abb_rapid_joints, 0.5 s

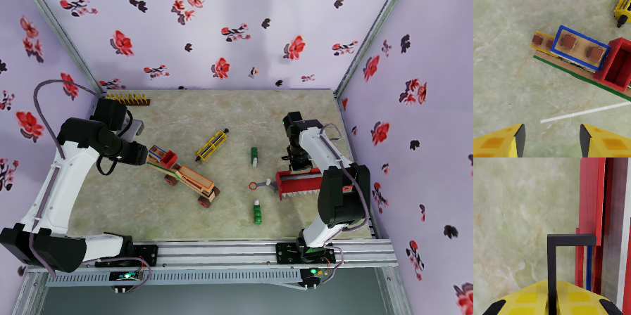R joints 8 96 71 -65 15 92, 295 -304 93, 3 -25 -97, -99 -11 0, 3. L joints -11 77 84 -80 1 1, 261 251 229, 29 -7 -95, -20 -98 1, 40. Camera -121 -44 912, 48 -3 -88, -2 -100 2
T_ROB_R: MoveAbsJ [7.9,95.6,70.7,-65.3,14.8,91.9], vmax, fine, tool0;
T_ROB_R: g_MoveTo 3.5;
T_ROB_L: MoveAbsJ [-11.1,76.7,84.0,-79.9,0.8,0.6], vmax, fine, tool0;
T_ROB_L: g_MoveTo 40.1;

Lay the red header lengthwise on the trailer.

T_ROB_R: MoveAbsJ [7.5,96.4,70.2,-63.8,14.4,91.4], vmax, fine, tool0;
T_ROB_R: g_MoveTo 0.0;
T_ROB_L: g_MoveTo 39.7;
